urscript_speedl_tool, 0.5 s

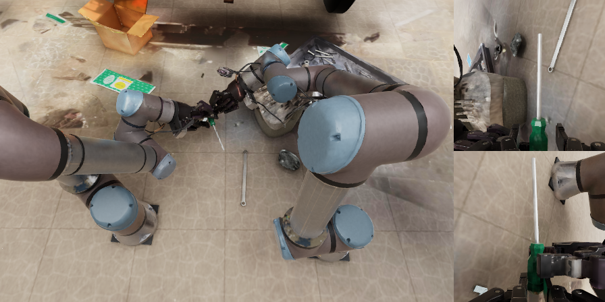R -48 782 558, -73 64 -25, -61 -77 -20, 21. L -49 783 526, 72 64 25, -61 77 -21, 46. Camera 935, 1 89 46, 100 -1 0

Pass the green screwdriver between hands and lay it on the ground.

speedl(in_tool([-0.001, 0.000, -0.001, 0.00, 0.00, 0.00]), a=5) # right
rq_move(255) # right
speedl(in_tool([0.000, 0.000, -0.001, 0.00, 0.01, 0.01]), a=5) # left
rq_move(254) # left
